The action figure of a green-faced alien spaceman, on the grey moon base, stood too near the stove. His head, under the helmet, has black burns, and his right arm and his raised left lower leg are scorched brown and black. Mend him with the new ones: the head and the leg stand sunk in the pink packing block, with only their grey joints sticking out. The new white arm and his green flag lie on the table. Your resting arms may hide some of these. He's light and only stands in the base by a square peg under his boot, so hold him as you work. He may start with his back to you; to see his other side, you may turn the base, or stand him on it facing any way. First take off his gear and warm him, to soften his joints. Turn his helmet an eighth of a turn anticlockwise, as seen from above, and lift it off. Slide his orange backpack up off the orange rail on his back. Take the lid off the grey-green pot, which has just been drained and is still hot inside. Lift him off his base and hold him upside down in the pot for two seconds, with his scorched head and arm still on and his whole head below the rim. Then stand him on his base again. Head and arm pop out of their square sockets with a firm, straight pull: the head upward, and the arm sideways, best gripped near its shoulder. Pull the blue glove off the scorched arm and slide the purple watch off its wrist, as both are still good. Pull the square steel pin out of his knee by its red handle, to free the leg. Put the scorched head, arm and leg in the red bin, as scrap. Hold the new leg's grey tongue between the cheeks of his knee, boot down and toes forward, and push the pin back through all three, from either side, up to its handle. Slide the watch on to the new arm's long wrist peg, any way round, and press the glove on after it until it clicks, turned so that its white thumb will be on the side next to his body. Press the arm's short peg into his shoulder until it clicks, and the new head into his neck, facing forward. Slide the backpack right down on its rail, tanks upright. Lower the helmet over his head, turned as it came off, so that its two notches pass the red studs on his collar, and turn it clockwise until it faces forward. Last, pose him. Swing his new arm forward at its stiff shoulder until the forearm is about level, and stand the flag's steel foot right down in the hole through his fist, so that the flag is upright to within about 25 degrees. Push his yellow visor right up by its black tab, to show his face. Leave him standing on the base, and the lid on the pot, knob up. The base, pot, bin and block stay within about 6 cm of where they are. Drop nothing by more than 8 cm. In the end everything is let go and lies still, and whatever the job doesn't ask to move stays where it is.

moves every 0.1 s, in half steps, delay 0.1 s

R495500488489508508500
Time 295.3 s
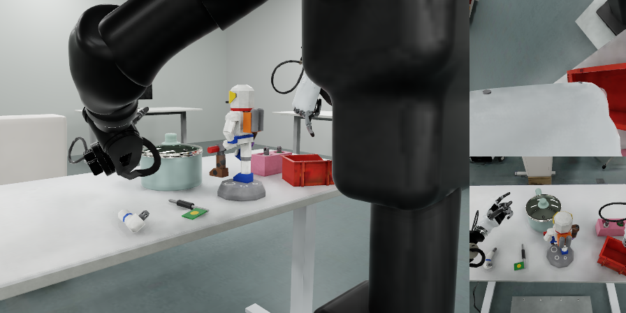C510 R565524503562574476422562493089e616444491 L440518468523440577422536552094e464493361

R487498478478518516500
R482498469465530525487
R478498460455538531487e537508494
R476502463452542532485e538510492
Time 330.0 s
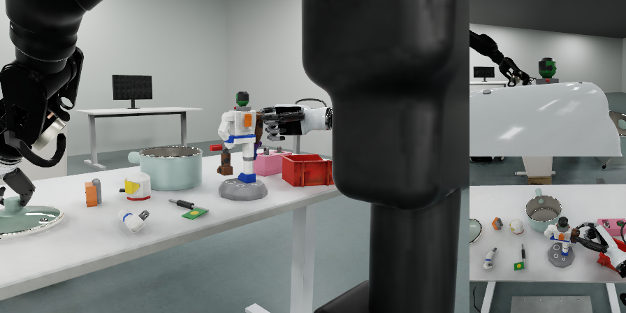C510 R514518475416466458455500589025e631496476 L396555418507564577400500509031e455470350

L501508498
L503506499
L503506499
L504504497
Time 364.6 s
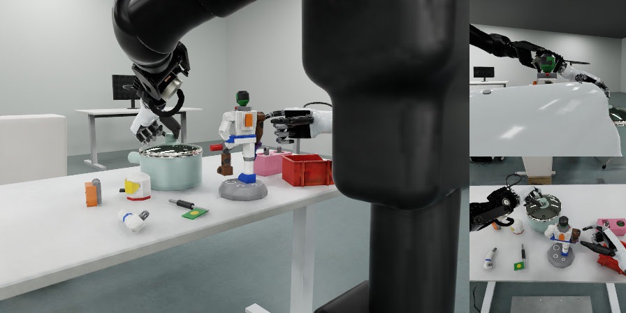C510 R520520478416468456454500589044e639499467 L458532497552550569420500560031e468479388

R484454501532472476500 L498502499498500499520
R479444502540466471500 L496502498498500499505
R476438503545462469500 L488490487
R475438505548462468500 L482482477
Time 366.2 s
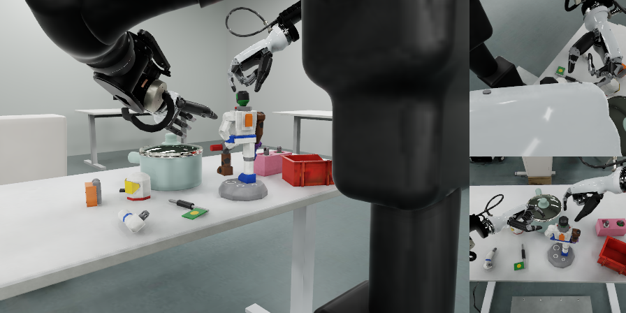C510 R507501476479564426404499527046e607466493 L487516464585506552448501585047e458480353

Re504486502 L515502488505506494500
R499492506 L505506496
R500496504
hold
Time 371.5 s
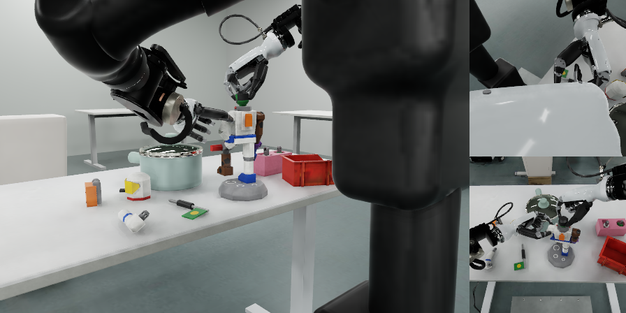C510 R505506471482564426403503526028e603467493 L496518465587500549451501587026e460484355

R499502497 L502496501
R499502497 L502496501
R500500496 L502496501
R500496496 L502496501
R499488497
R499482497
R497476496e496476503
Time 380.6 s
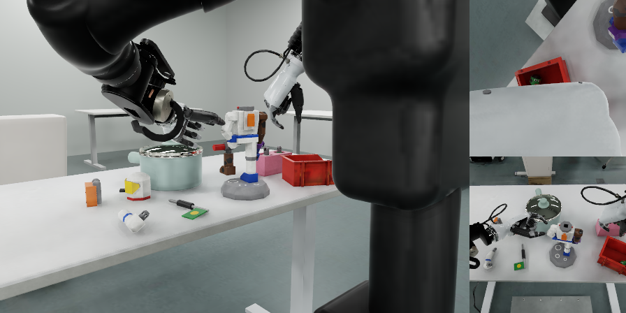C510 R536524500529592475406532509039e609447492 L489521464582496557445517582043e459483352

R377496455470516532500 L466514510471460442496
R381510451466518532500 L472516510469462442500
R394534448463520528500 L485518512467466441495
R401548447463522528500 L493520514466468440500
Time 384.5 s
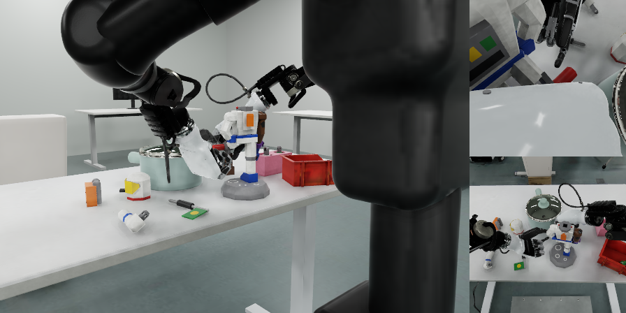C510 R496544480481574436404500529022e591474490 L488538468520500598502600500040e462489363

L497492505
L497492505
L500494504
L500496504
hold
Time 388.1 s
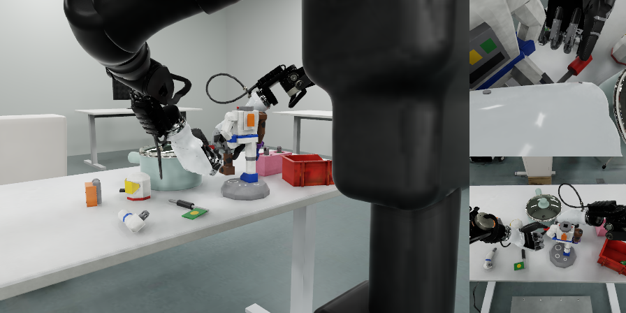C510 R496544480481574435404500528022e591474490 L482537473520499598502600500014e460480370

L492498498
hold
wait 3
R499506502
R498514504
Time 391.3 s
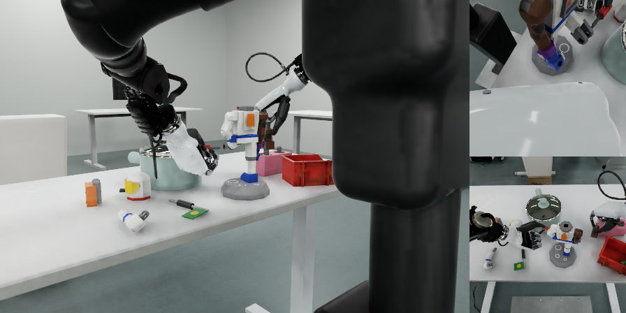C510 R526531500477583449409501542022e618459493 L481537473520500598502600500014e459478369

R618518511509514496490
R597518507506512496490
R559526503503508499490
R532532503
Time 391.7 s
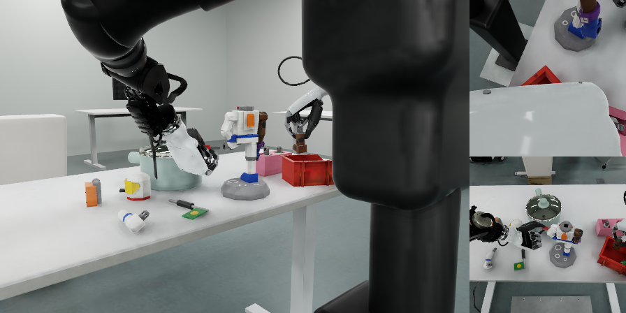C510 R547534502475586456413500549022e634455488 L481537473520500598502600500014e459478369

R513544500
R506552501
R502556496
R500556496
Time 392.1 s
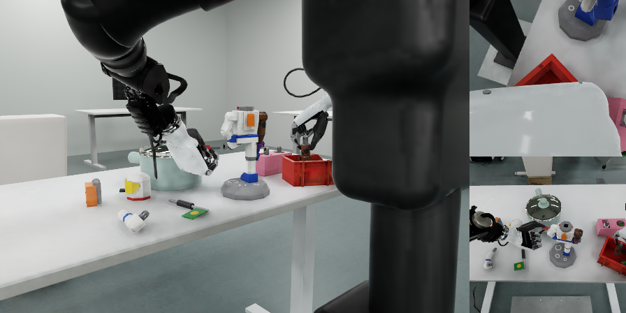C510 R549543502474587457414499550022e634458488 L481537473520500598502600500014e459478369

R500550496
R499542497
R499522497
R501508498
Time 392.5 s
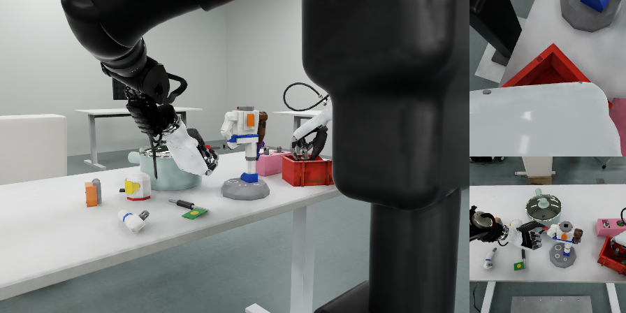C510 R549552502475586457414500550022e631463489 L481537473520500598502600500014e459478369

hold
hold
R500500500500500500520
R500500500500500500520
R500500500500500500515
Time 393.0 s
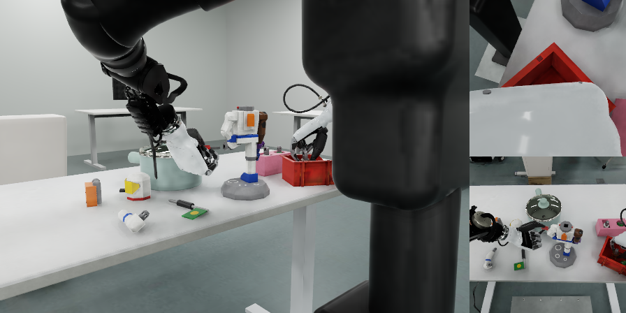C510 R549552502475586456414500550027e631464489 L481537473520500598502600500014e459478369

hold
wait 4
R500498500
R500478500
R500458500
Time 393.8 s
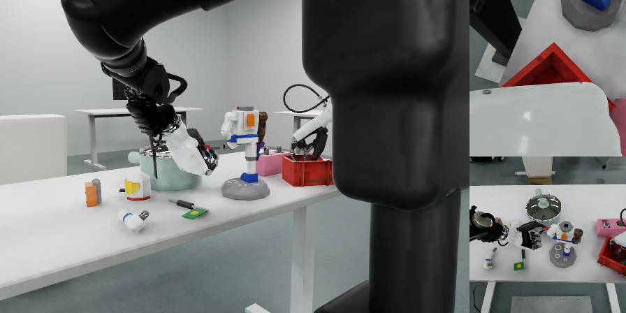C510 R550552502475586456414500550032e631463489 L481537473520500598502600500014e459478369

R499442502
R501436503
R499440506
R497448510502502501500
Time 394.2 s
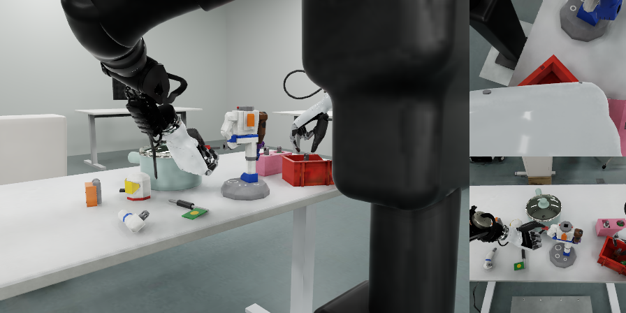C510 R549541501475586456414501550032e634458488 L481537473520500598502600500014e459478369

R480464530497514505500
R465478552492522507500
R446500580489526508500
R428512593487528512500
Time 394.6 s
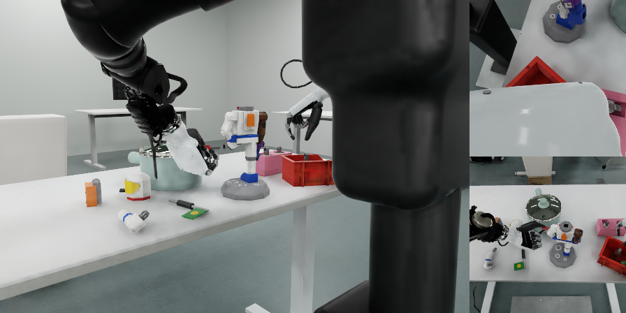C510 R545535510467583456420500560032e632457489 L481537473520500598502600500014e459478369

R426524588490526511500
R430530576492520507500
R446526553493514505500
R460520534494508504500
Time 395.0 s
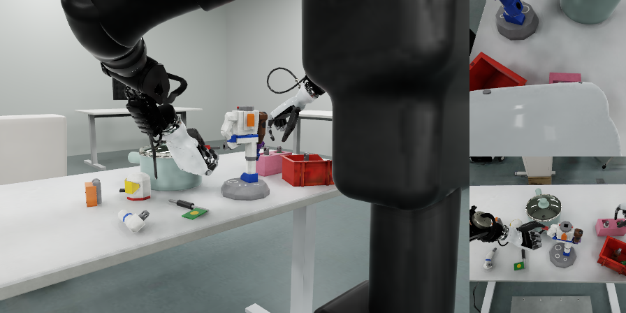C510 R532539528454578458432499573032e619464492 L481537473520500598502600500014e459478369

R480510512
R493504501
R497500496
hold
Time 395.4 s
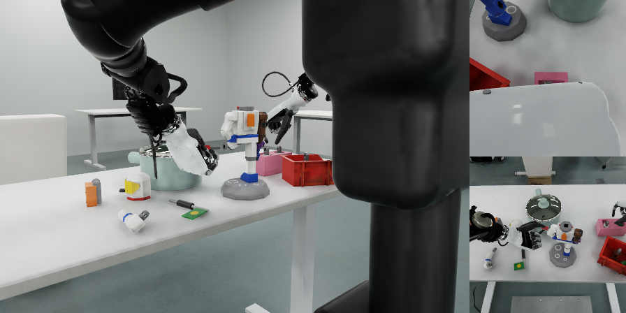C510 R528541531452577457434500575032e614467493 L481537473520500598502600500014e459478369

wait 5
R493508496
R485518490
R482526486
R483528485
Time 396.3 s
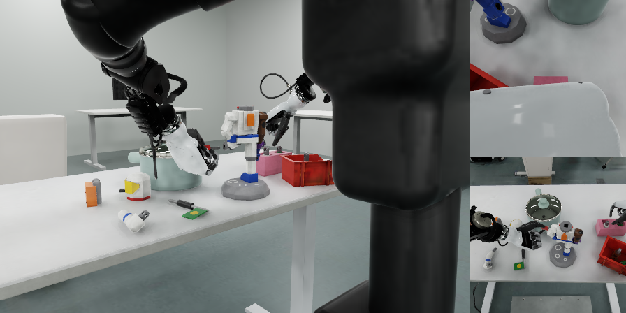C510 R526544529452576457434500575032e612469493 L481537473520500598502600500014e459478369

R488524489
R490518493
R498510499500502500465
R502506501500502500465
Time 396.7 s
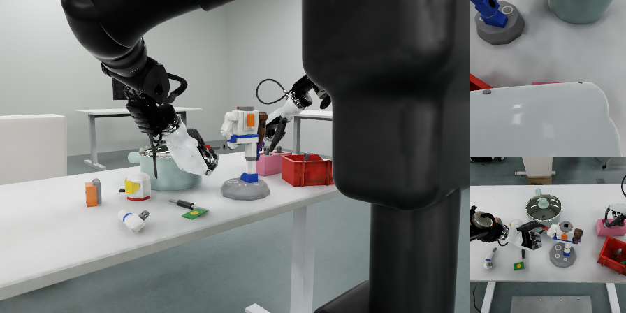C510 R524547527452576457433500575024e610471493 L481537473520500598502600500014e459478369

R503502504502502501488
R501502503502500501487
R502502501501500498487
hold
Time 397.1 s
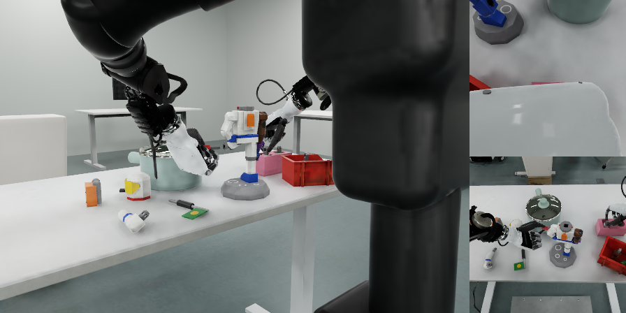C510 R524547527451576457434500575016e610471493 L481537473520500598502600500014e459478369

hold
hold
hold
R502496501
R502492501
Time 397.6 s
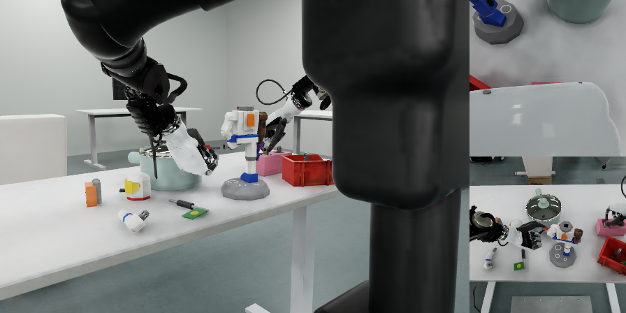C510 R524547527452577457434500575016e610471493 L481537473520500598502600500014e459478369

R502474501
R501458503
R499440506
R499432506
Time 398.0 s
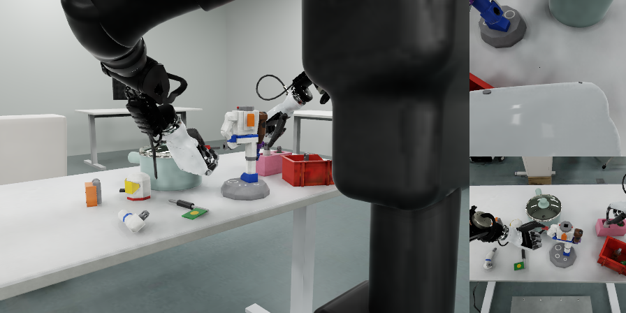C510 R524542526453577457434501575016e611468493 L481537473520500598502600500014e459478369

R499438506
R499450506
R500472504
R497488505
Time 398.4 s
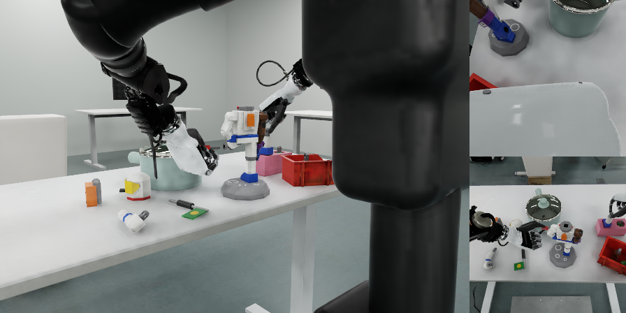C510 R524532527452577457434501575016e613463493 L481537473520500598502600500014e459478369

R499496502
hold
R499496502
R499496502
R499496502
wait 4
R495490493499504502490
R489482486499508502490
R474476467500514500490
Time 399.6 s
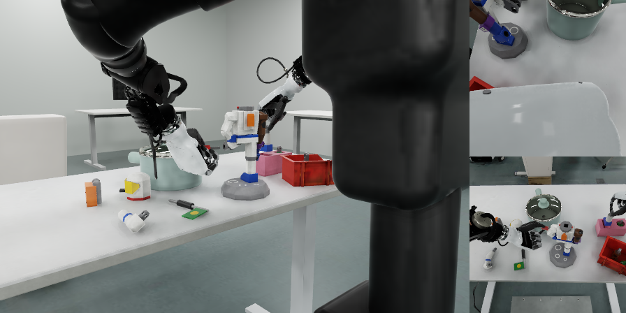C510 R524530526451576458436500577016e613463493 L481537473520500598502600500014e459478369

R460474450500520500490
R441506431499520502490
R433540425499520502490
R434568423497514501490
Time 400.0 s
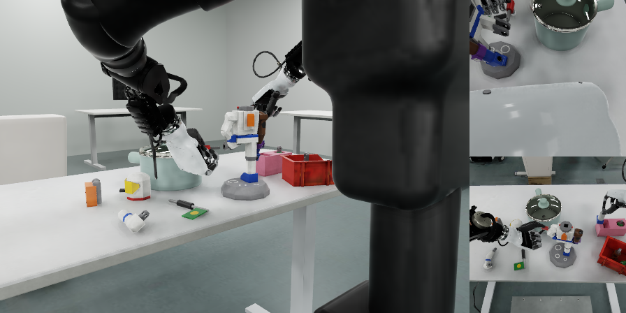C510 R517534515445576466451504587016e603462493 L481537473520500598502600500014e459478369

R417542442506512505490e355450471
R427534454504506505490e384480468
R440530458504500505490
R472536479
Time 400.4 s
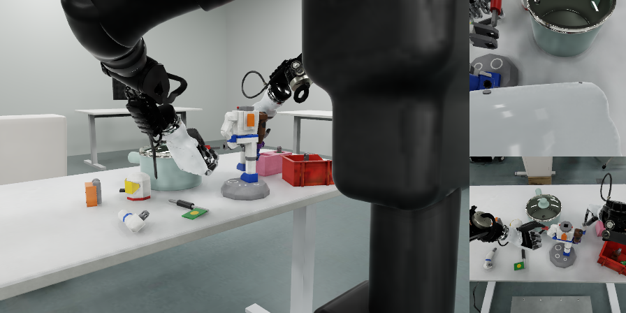C510 R506542507441576472458500591016e584457489 L481537473520500598502600500014e459478369

R495542488
R500530496e475500487
R499522497e473488486
R491502495
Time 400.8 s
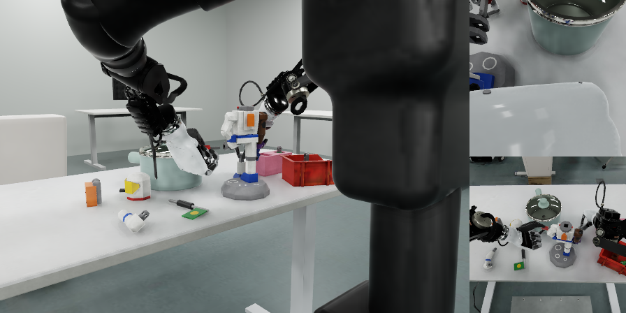C510 R504549505441576473459500591016e579460487 L481537473520500598502600500014e459478369

R496502495
R499502497
hold
R501504498
R501502498
R499502497
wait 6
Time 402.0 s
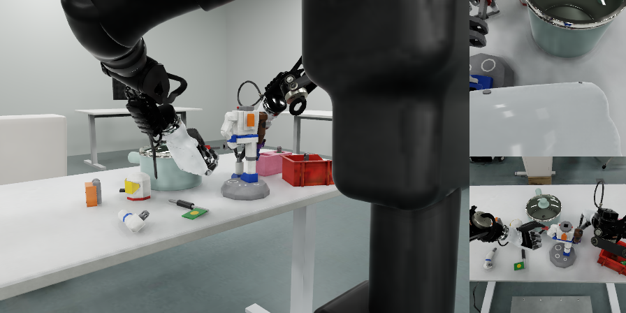C510 R503549505441576473458500591016e577459486 L481537473520500598502600500014e459478369

R503502499498500499525
R503502499498500499525
R502502501500500500517
R499498502502500501505
hold
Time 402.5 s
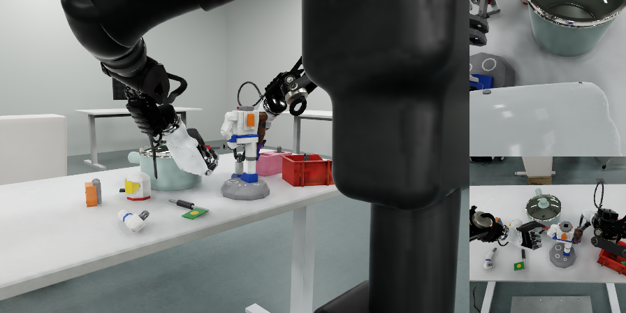C510 R504549505441576472458500591032e577459486 L481537473520500598502600500014e459478369

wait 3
R501498503
R510484507
R521472511e506458501
R522470518499486506505e522458509
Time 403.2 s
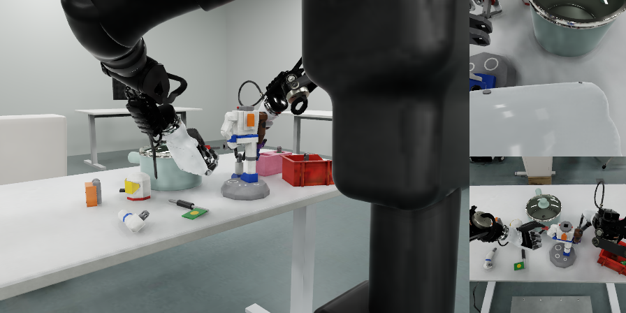C510 R507548505442576472458501591032e579457487 L481537473520500598502600500014e459478369

R506468514502470514505
R508490520502452519508
R505508516502436521507
R510522525504434509506
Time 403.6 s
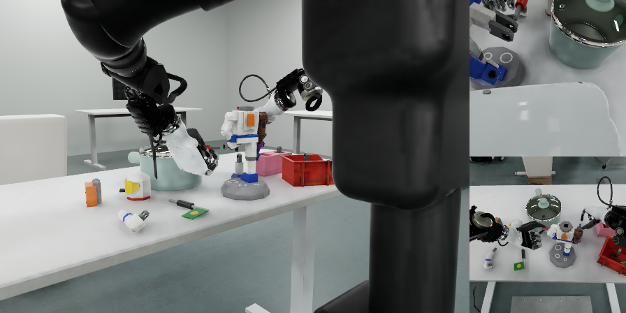C510 R505544506444570455432493573037e584454489 L481537473520500598502600500014e459478369

R508526524506432496505
R498520521506448485500
R495520513503464477500
R490510502500480487500
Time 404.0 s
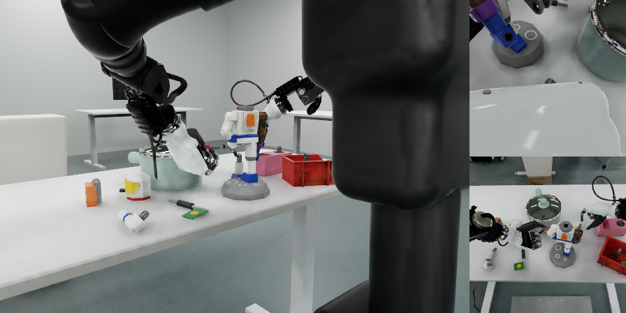C510 R507548510471573438408496539039e585461490 L481537473520500598502600500014e459478369

R493504501499494497500
R501504498
hold
hold
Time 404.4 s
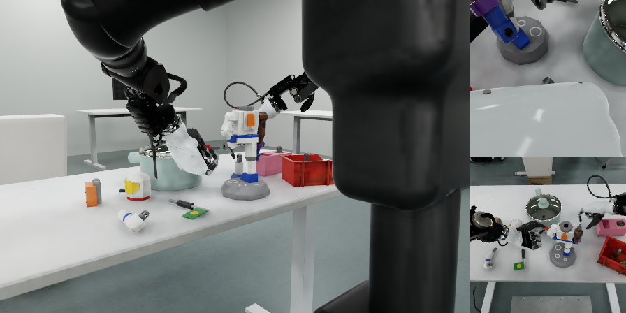C510 R506549510477574437406500533039e582464488 L481537473520500598502600500014e459478369

hold
R495508493500502500500
R488514487
R489522478
R491524478
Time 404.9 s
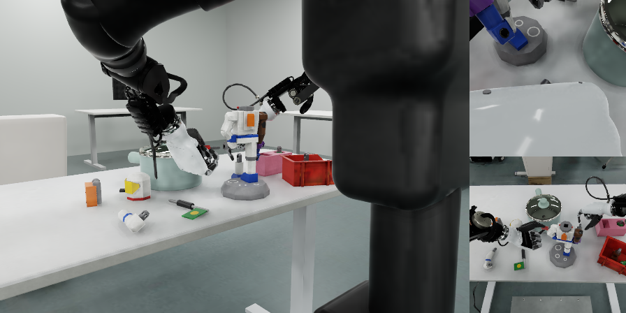C510 R505551509477574437406500534039e581465488 L481537473520500598502600500014e459478369

R494522481
R495518484
R497510489500502500460
R497504496500502500460
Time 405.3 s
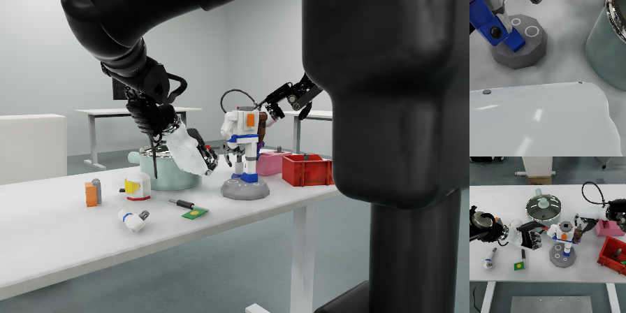C510 R503555506477574437406500534031e580467487 L481537473520500598502600500014e459478369

R500500500500500500481
R500498500500500500481
R500500500500500500481
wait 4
R500498500
R500496500
R500484500
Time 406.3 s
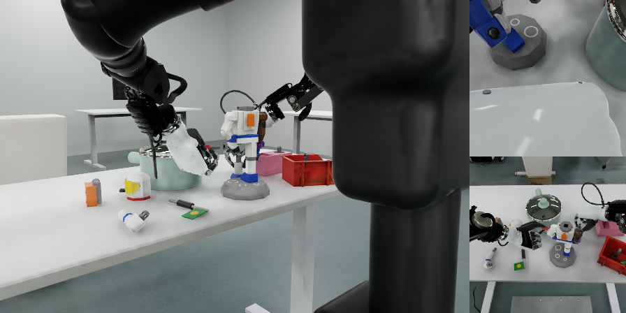C510 R503555505477574437406500535022e580466487 L481537473520500598502600500014e459478369

R501474503
R500468504
R500466504
R500478504
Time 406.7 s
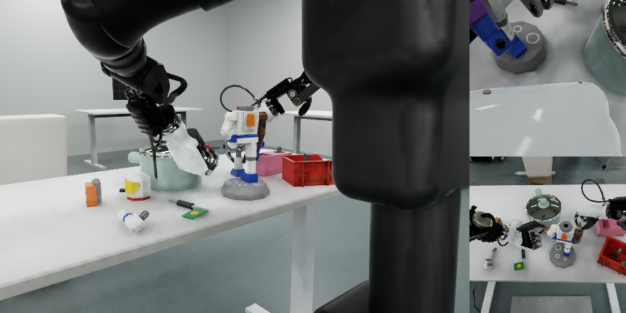C510 R503550505477574437406500534022e580463488 L481537473520500598502600500014e459478369

R500490504
hold
hold
R499498488500498500490
R498498474500496500490
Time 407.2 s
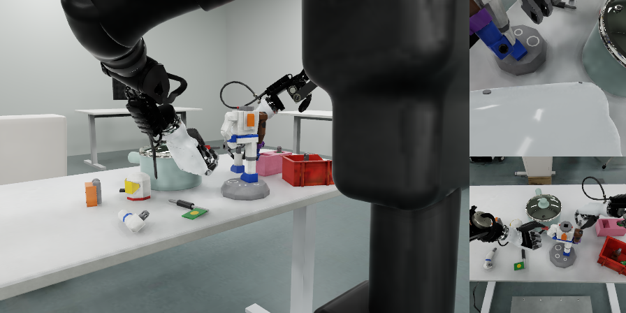C510 R503549504477574437406500534022e580461488 L481537473520500598502600500014e459478369

R474498446500494500490
R453498429500492500490
R445496423499492502490
R452498435500494500490
